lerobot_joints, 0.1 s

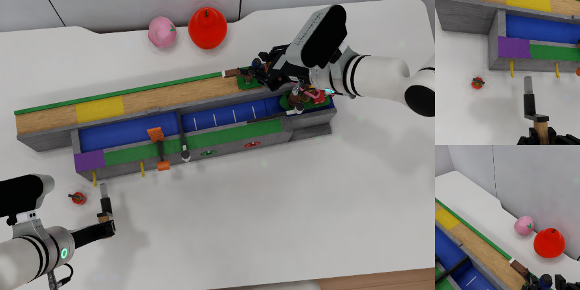R joints 50 80 -131 -76 80 34 -12, 495 -70 187, 47 53 -71, 75 -66 0, 27. L joints -34 -44 157 125 126 32 100, 246 235 142, 22 -25 -94, 9 -96 27, 17. Camera 165 48 932, 25 -3 -97, -12 -99 0
{"right_j1.pos": 50.2, "right_j2.pos": 80.1, "right_j3.pos": -131.3, "right_j4.pos": -76.2, "right_j5.pos": 80.4, "right_j6.pos": 34.3, "right_j7.pos": -11.8, "right_grip.pos": 44, "left_j1.pos": -34.4, "left_j2.pos": -44.3, "left_j3.pos": 157.4, "left_j4.pos": 124.5, "left_j5.pos": 126.1, "left_j6.pos": 32.3, "left_j7.pos": 100.0, "left_grip.pos": 27}

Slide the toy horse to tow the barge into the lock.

{"right_j1.pos": 50.8, "right_j2.pos": 81.5, "right_j3.pos": -131.6, "right_j4.pos": -74.1, "right_j5.pos": 80.7, "right_j6.pos": 34.1, "right_j7.pos": -12.8, "right_grip.pos": 44, "left_j1.pos": -34.4, "left_j2.pos": -44.3, "left_j3.pos": 157.4, "left_j4.pos": 124.5, "left_j5.pos": 126.1, "left_j6.pos": 32.3, "left_j7.pos": 100.0, "left_grip.pos": 0}
